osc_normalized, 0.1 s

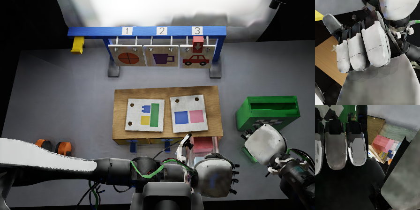R 284 -282 67, -4 8 -100, -88 -48 0, 81, tips 36 129 70, 40 21 79, 26 76 4, 40 74 -8, 53 73 -26. L 215 -102 118, -22 -12 -97, -11 -98 14, 31, tips 36 -101 71, 36 -45 73, 20 -73 12, 33 -72 -2, 47 -71 -16. Camera 145 -4 862, 35 6 -93, -1 -100 -7

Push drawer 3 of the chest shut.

[0.000, 0.000, 0.000, 0.000, 0.000, 0.000, -0.80, 0.000, 0.000, 0.000, 0.000, 0.000, 0.000, 0.000, 0.000, 0.000, 0.000, 0.000, 0.000, 0.000, 0.000, 0.000, -0.081, 0.003, -0.011, -0.058, -0.022, -0.026, 0.39, 0.000, 0.000, 0.000, 0.000, 0.000, 0.000, 0.000, 0.000, 0.000, 0.000, 0.000, 0.000, 0.000, 0.000, 0.000]
